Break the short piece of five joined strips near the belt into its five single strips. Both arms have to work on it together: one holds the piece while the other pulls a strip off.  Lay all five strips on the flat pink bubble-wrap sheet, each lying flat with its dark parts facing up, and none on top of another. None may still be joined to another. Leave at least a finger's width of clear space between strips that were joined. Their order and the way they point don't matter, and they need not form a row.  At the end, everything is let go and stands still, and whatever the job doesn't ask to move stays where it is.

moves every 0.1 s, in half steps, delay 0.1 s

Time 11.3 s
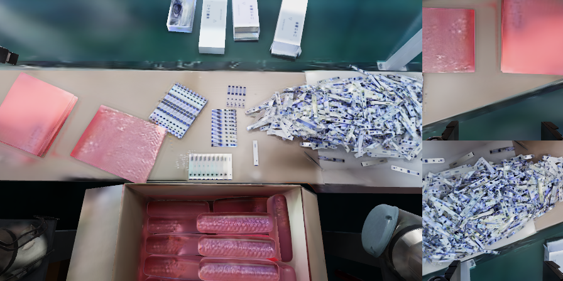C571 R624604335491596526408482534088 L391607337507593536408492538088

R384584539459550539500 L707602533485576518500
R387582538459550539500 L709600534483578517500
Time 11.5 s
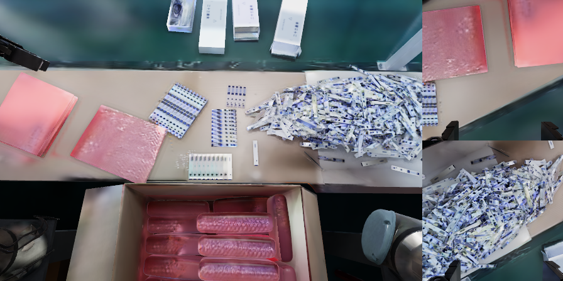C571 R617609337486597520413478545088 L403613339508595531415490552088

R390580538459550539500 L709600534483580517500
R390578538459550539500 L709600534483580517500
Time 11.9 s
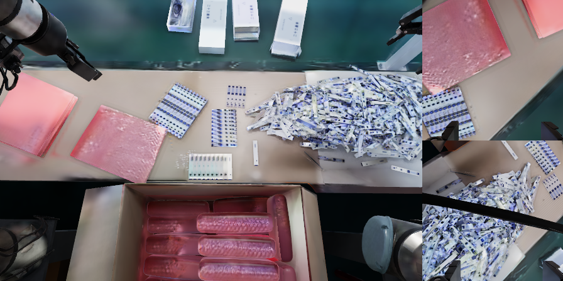C571 R603619342473596508429474566088 L428625343510597521438489577088

R389580540459550536500 L706602534485578518500
R389580540459550539500 L706602534486578517500
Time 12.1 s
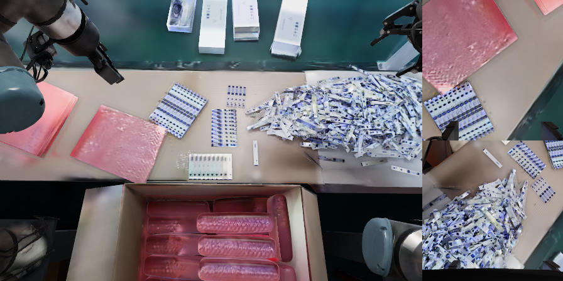C571 R597624344466594503438475575088 L440631345509598516452490587088

R386582543459550539500 L706604534486574517500
R383584543459550539500 L705606533484572516500
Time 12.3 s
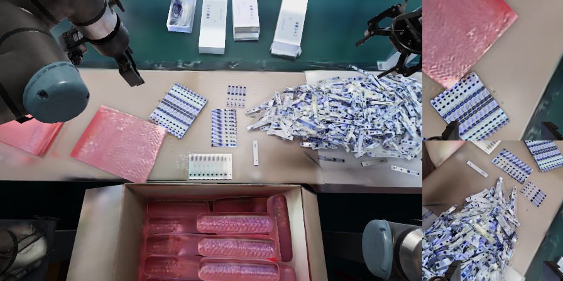C571 R590628347459591499449477583088 L453637347508599512467491594088

R380590543461550538500 L705610533486566514500
R376592545461550538500 L702612533486562514500
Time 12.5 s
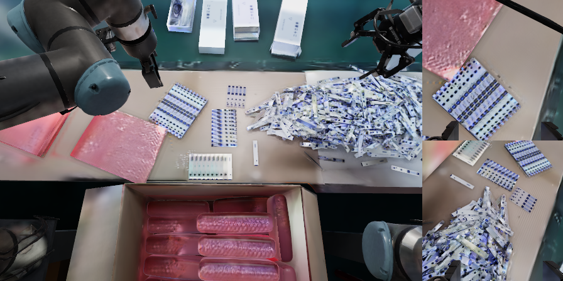C571 R583633349451587497459481589088 L465643349506600508482493598088

R373594545463546534500 L699616534490556512500
R373594545465544533500 L697620532490552512500
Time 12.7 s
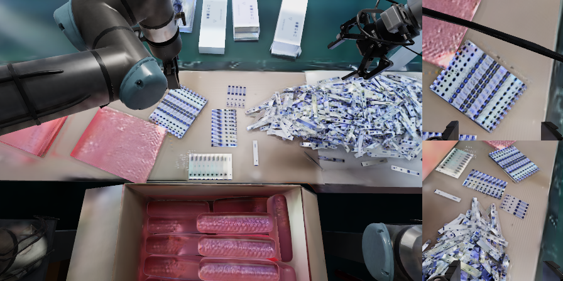C571 R576639352444583495470485594088 L477649352504600504495496600088

R382588542470536530500 L686620530492538509500
R390582538474532525500 L676620530495528506500
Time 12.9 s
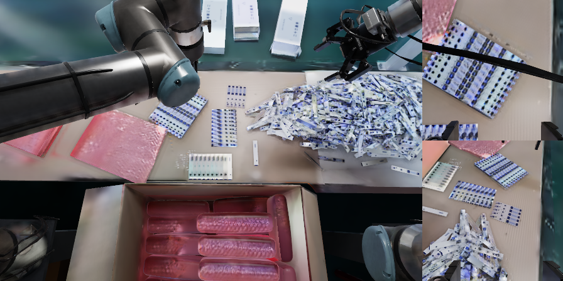C571 R569644355438578495480491598088 L489656354502600502506498600088

R412566530479524519500 L650610524496516505500
R431550523486516514500 L628602521499510502500
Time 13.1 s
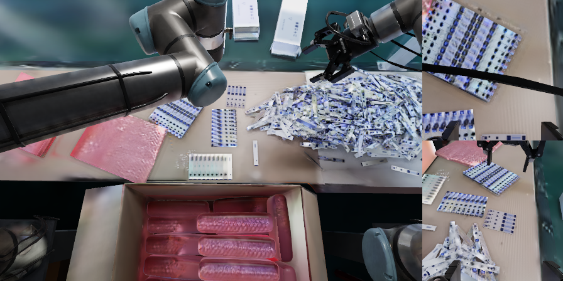C571 R562649358433574495488495599088 L500663356500600500512500599088

R454534514491510508500 L598582514
R472520508495506506500 L573564512
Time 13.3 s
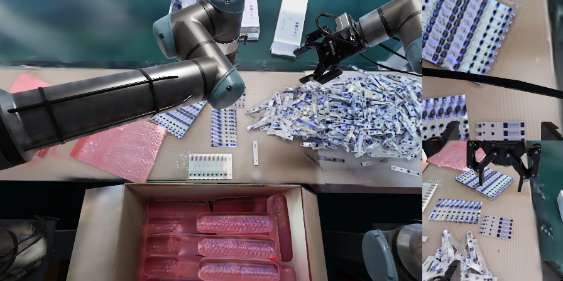C571 R558653359431572495492498600088 L508669357500600500515500599088

R485512503 L549542507
R492506501 L530526504
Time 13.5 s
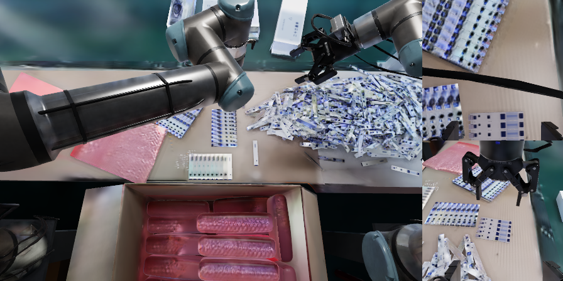C571 R556654360430571496493500600088 L512673358500600500515500599088

R494504500 L517514501
L510508501
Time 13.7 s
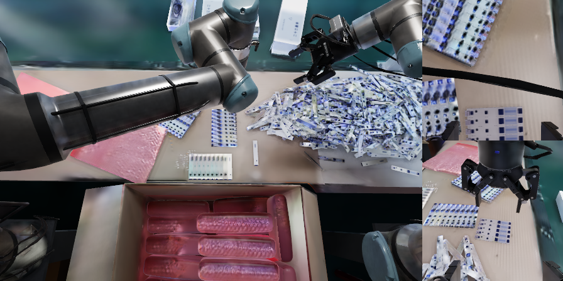C571 R555654360429571496494500600088 L514675358500600500516500599088

L504504501
hold
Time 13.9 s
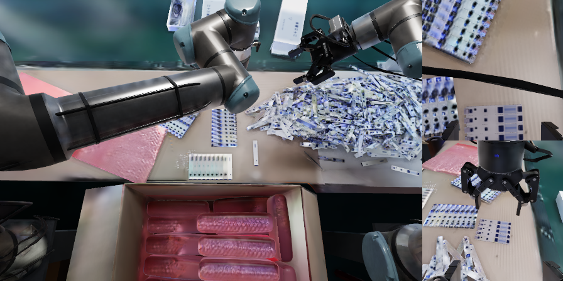C571 R555655360429570496494500600088 L515676358500600500516500599088

hold
hold
